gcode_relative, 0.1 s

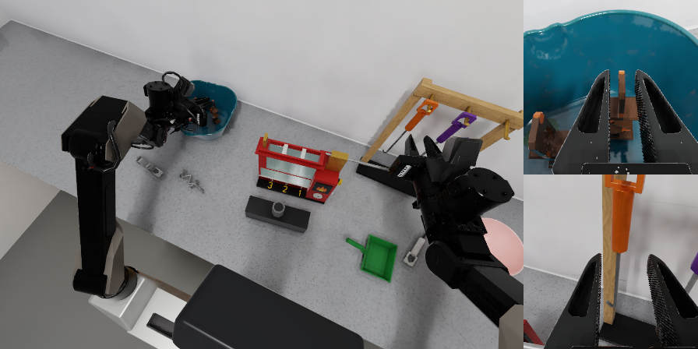R 520 -174 292, 94 31 -15, 31 -95 -1, 33. L 550 389 110, 90 -26 -34, -28 -96 -1, 18. Camera 128 4 727, 38 18 -91, 42 -91 0

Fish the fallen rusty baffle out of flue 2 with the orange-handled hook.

T1 G91 G1 X6.9 Y1.6 Z-0.1 A0.0 B-0.4 C0.0 S28.3
T2 G91 G1 X0.0 Y0.0 Z0.0 A0.0 B0.0 C0.0 S18.3
